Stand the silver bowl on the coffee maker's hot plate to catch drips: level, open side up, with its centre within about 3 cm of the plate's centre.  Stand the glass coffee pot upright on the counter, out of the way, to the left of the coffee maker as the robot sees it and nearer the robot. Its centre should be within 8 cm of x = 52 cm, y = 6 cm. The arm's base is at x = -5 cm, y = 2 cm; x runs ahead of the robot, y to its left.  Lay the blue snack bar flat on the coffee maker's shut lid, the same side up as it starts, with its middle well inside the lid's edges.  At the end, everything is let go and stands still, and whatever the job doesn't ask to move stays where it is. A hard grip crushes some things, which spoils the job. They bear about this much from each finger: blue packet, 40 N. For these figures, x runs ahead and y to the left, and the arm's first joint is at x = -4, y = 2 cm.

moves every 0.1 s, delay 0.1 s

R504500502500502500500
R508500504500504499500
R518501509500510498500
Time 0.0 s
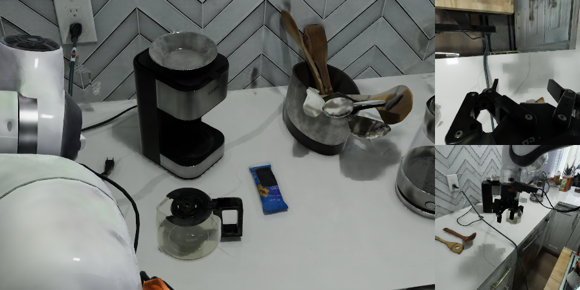C542 R425674380477596483403475492087e486591280

R528501514499516497500
R538501519500521496500
R545501522500524494500
R547501523500526494500
R548500522500527494500
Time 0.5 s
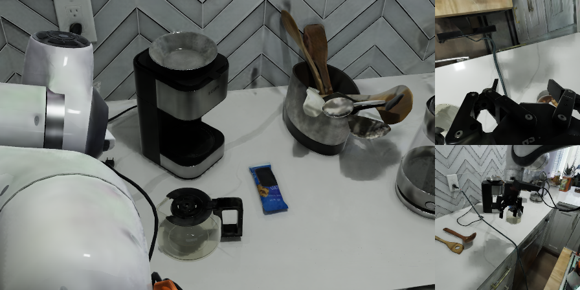C542 R435674385477596486403479513087e486591281

R547500522500527494500
R548500522500527493500
R547501522500527493500
R547501522500527493500
R547501523500527493500
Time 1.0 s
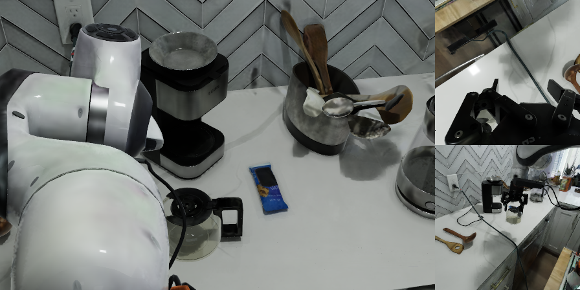C542 R452675393480598492411486544087e485591281

R547501524500527493500
R547501526500527494500
R547500527500527494500
R547499528499527494500
R547499528499527494500
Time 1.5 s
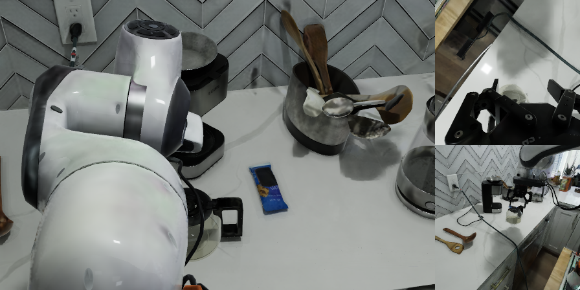C542 R471676401485599497432492573087e485591283

R547499529499527493500
R547500529499527493500
R547500529499527494500
R547499529499527494500
R545499528499526494500
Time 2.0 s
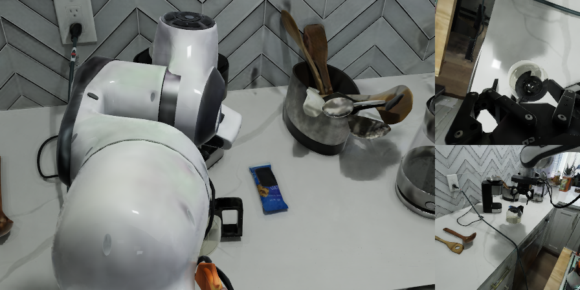C542 R486676408491600500457497590087e485591289

R541499526499523495500
R535499524499520495500
R530499521499516496500
R525498518499513496500
R521498515499511497500
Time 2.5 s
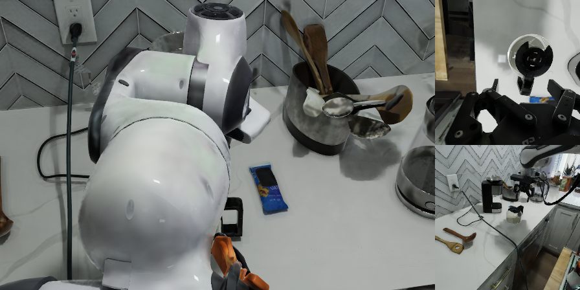C542 R499677415496600500481499598087e486591296

R518497512499509497500
R516497510499508497500
R514497507499507498500
R513497507499506498500
R514497506499506498500
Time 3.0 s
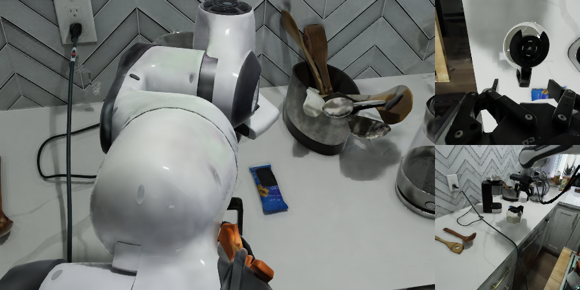C542 R503677418498600500491500600087e487592300

R514497506499506498500
R511497505499505498500
R509497504499503498500
R507497503
R506497502
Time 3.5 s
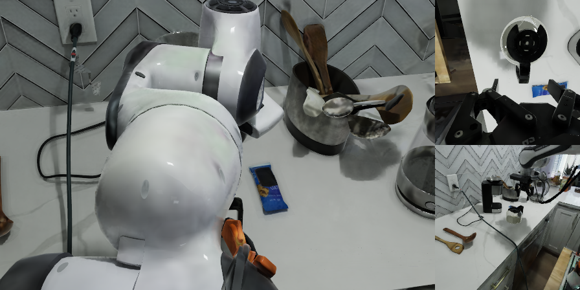C542 R505677419499600500495500600087e488592301

R506497502
R506497502
R505497501
R503498500
R502499500
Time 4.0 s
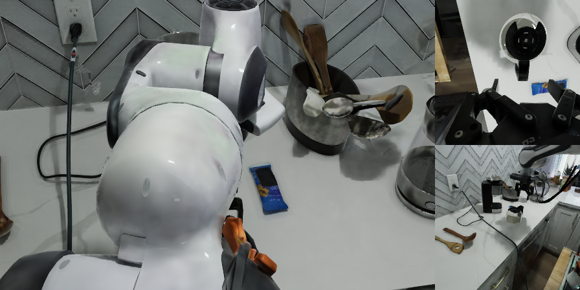C542 R507677420500600500496500600087e488592302

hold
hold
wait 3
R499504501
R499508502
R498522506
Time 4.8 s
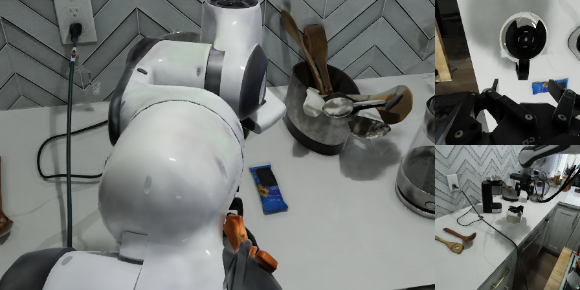C542 R507677420500600499496501600087e488592303

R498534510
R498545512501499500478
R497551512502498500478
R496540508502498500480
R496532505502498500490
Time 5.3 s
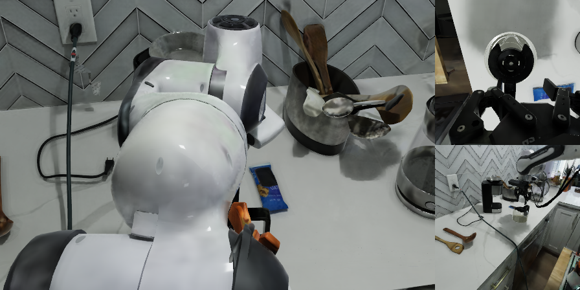C542 R507689422500600497496503600071e489593308

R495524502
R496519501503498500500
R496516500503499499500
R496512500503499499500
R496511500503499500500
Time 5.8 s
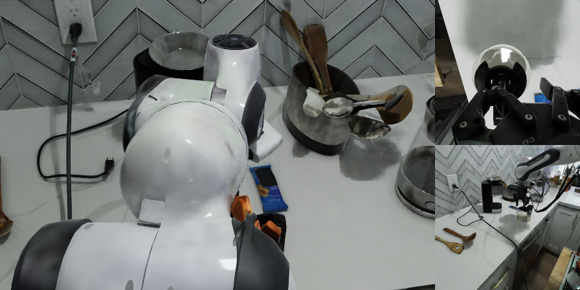C542 R507696423500600497496503600066e490594311

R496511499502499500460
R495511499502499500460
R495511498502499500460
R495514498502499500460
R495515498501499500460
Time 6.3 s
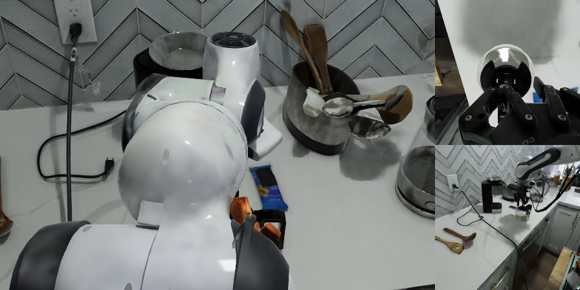C542 R507694424500600499496501600040e489594310

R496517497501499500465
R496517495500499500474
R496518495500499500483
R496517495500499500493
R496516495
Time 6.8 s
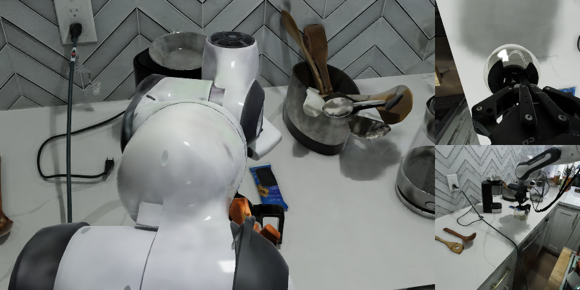C542 R507694424500600500496500600000e489594310

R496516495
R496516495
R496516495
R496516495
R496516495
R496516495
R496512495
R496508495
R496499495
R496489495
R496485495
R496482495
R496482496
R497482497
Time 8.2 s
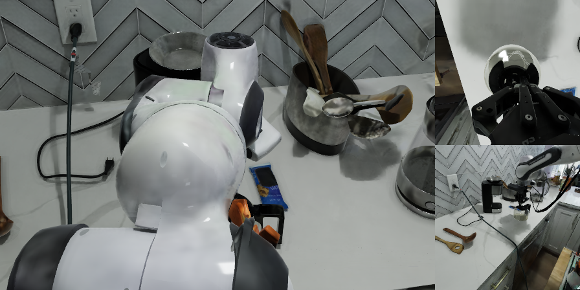C542 R507694424500600500495500600000e489594309

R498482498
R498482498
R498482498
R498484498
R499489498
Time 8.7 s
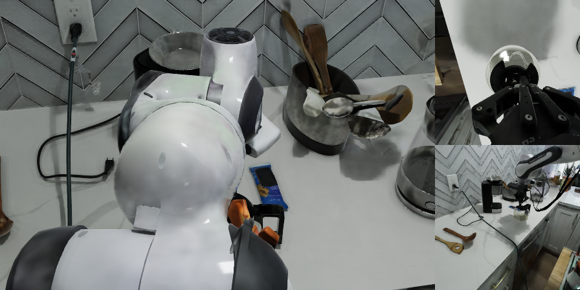C542 R506691423500600499495501600000e489594309

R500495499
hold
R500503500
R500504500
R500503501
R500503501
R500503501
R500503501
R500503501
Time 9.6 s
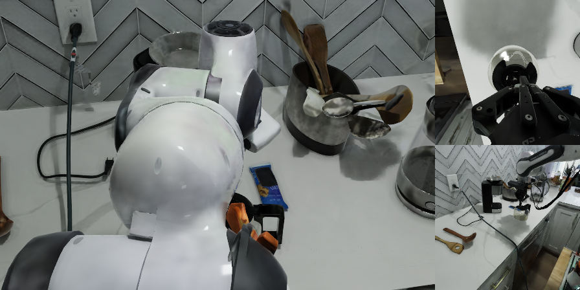C542 R506689423500600500495500600000e489593307

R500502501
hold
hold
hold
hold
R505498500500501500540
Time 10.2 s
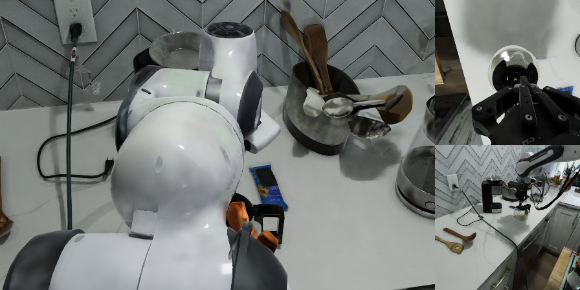C542 R506690423500600499495501600000e489593308

R510497499500501500540
R523495496500503500540
R533493494500504500540
R534492494500504500540
R532491494500504500540
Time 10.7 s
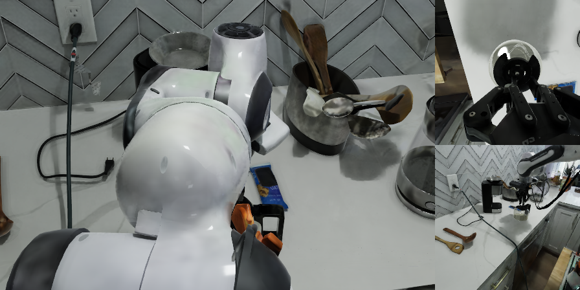C542 R511689422500600499497501600033e489593308

R526490494500504500540
R521491494500503501540
R518491494500503501533
R515492494499502501524
R513492494499502501515
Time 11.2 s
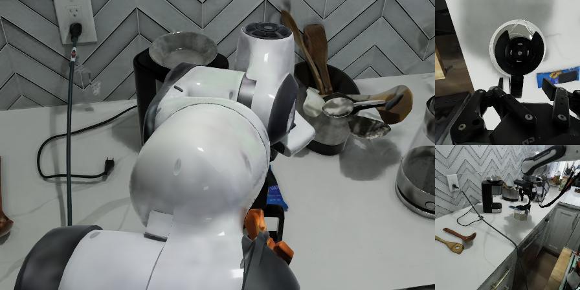C542 R520688421500600500501500600076e491593307

R508493495499502501507
R508493495
R509493495
R510493494
R510493495
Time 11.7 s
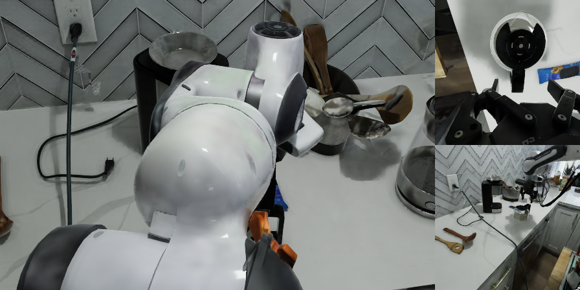C542 R524687420500600500502500600088e491593307

R507493495
R504494496
R502494496
R502495496
R502495496
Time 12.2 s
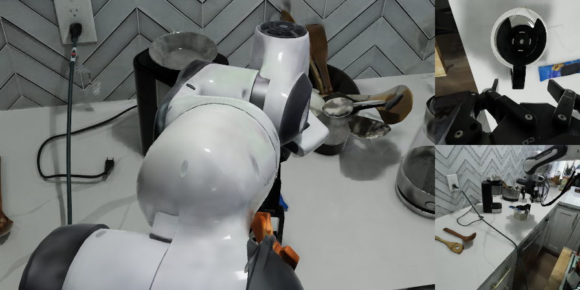C542 R525687420500600500503500600088e491593307

R502495497
R501496498
R500498499
hold
hold
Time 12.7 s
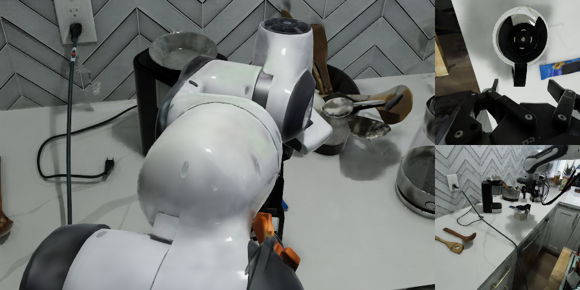C542 R526686419500600499503501600088e492593307

hold
hold
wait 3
R499504500
R499509500
R499520500500500500478
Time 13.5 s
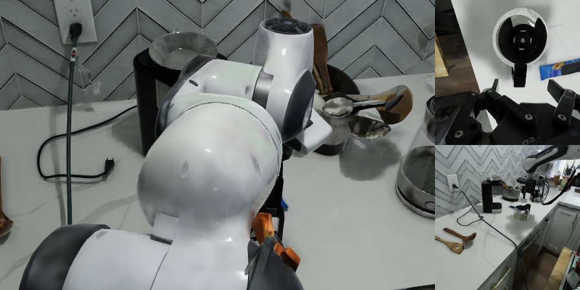C542 R525686419500600499503501600088e492593307

R499530501501499500478
R500533503501499499481
R501533505501499499490
R501527506
R501522507
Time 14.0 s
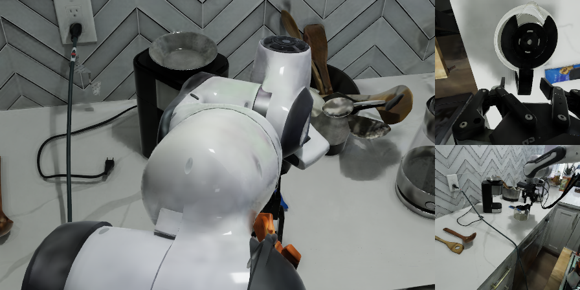C542 R525693418499600498502502600066e492594308

R501515507
R501510506
R500507506502500499460
R500506506502500499460
R500506506502500499460
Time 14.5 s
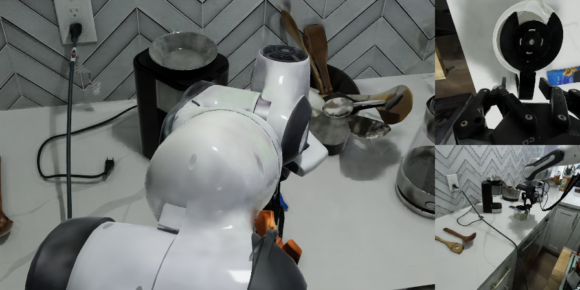C542 R525697418499600498502502600058e492594309

R500506506502500499460
R500506505501500499460
R499505503501500500465
R499504502500500500472
R499504502500500500472
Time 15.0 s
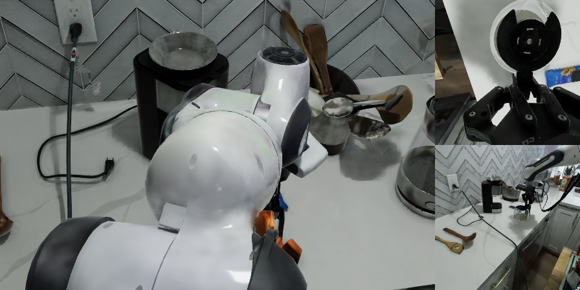C542 R525697419500600499502501600028e492594309

R499504502500500500472
R499504502
R499503501
R499503500
R500503500
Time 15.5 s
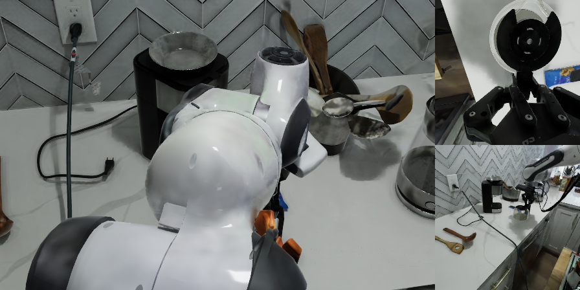C542 R525697420500600500502500600028e492594310

R500499500
R500495500
R500486500
R500476500
R500472500
R500468499
R501469499
R502472499
R502475498
R502476497
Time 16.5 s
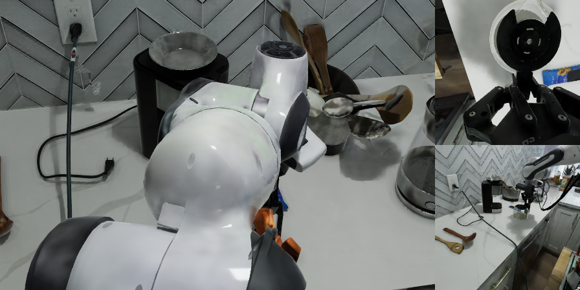C542 R525695420500600500502500600028e492594310

R502477497
R502477497
R502479497
R501484496
R501491495
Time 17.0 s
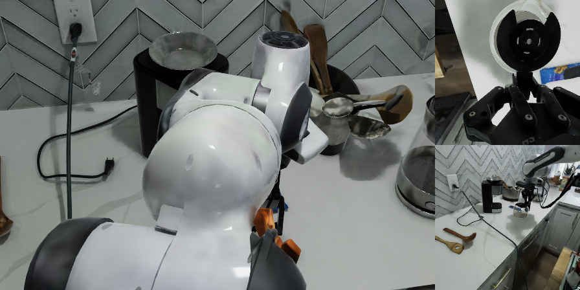C542 R525691421499600500502500600028e492594309

R500497496
R500502498
R500504499
R500504499
R500504499
R500503500
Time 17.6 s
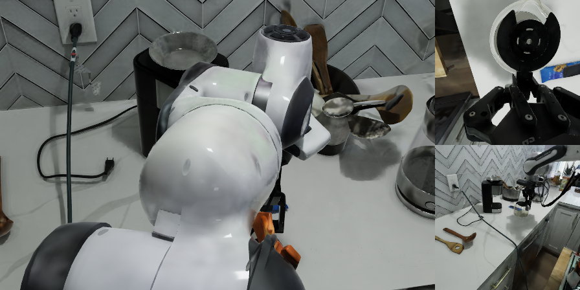C542 R525689419499600499502501600028e492593308

R501502501
R501501502
R501501502
R501501502
R501501502
R495501503501499499490
R489501504501497499490
R475500506500494499490
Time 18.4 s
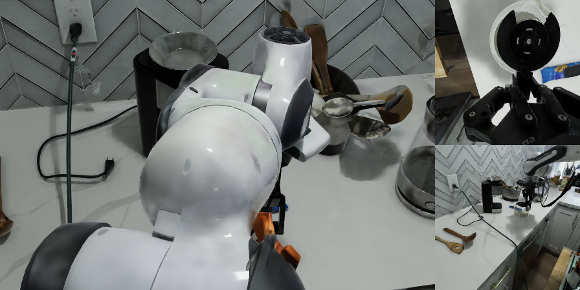C542 R525689419499600499502501600028e491593308

R462500508500491499490
R464499507500491499490
R460499507500491499490
R460498507500490499490
R457498507500489499490
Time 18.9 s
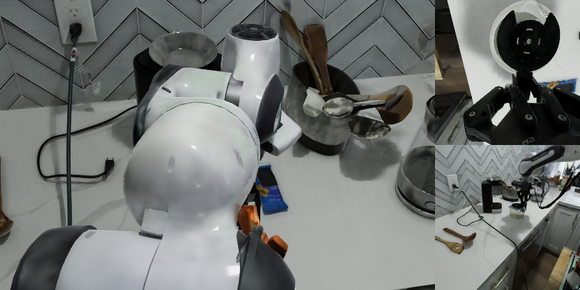C542 R512690422499600499493501600028e490593308

R454498508500489499490
R453497508501488499490
R454497509501488499490
R454497510501488499490
R455497511500488499490
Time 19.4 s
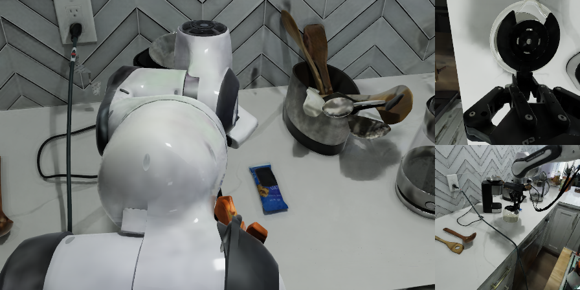C542 R494690425499600500480500598028e487594308

R455496512500488499490
R458501513500488499490
R464506513500489499490
R470509513499490499490
R478509513499492499490
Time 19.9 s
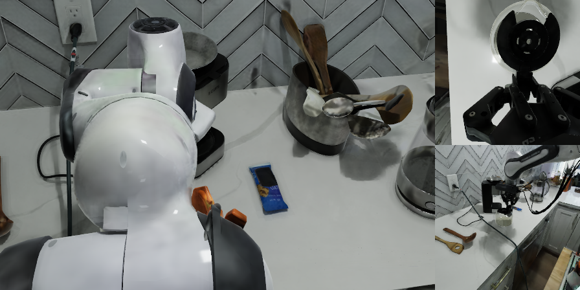C542 R478690427499600500468500595028e485594310

R486511512500494499490
R492512510500495499490
R496512508500496499490
R498511507500497499490
R498510506500497499490
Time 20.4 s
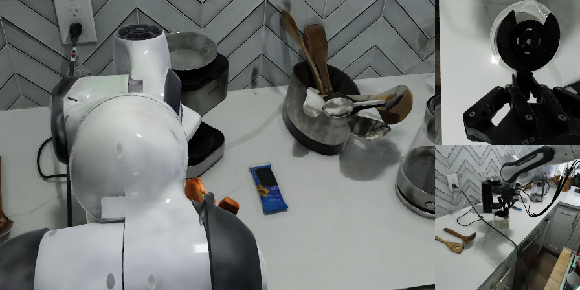C542 R473695429500600500464500593028e484595313

R498510505500497499490
R498510504500497499490
R498509503500497499490
R498507502
R498507502
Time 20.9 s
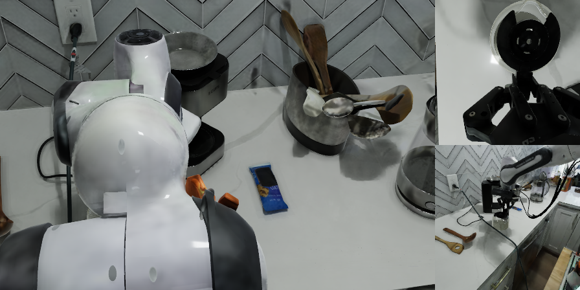C542 R473697430500600500464500593028e484596315

R498507502
R499507501
R499507501
R499507501
R499507501
R499506500
R499505500
R499504499
R500504499
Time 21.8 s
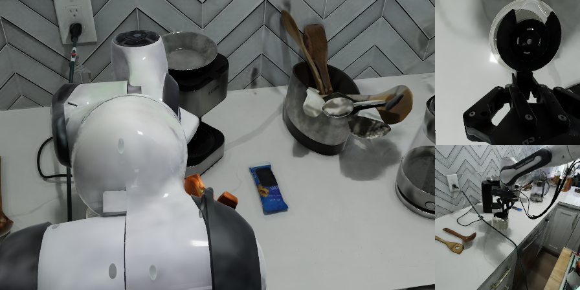C542 R473697430501600500462500592028e484596315

R500504499
R500504499
R500504499
R500504499
R500504499
R500504499
R500504499
R500504499499500501526
R500504499499500501526
R500504499499500501526
R500501500500500501519
R500495502501501501510
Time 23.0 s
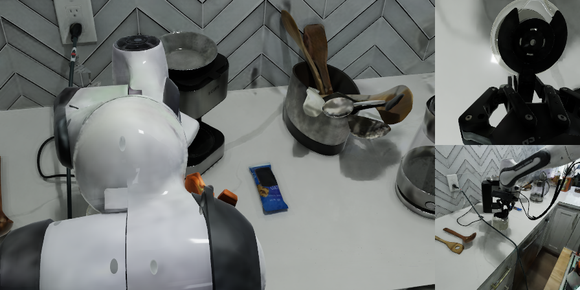C542 R473700430501600499461502592048e484596316

R500491501
R500490501
R500491500
R500493499
R500495498
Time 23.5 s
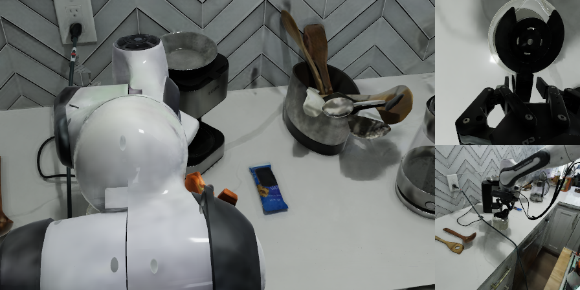C542 R472699431500600500461500592054e484596316

R501498497
R501500497
R501502497
R501495497
R501489497500499500500
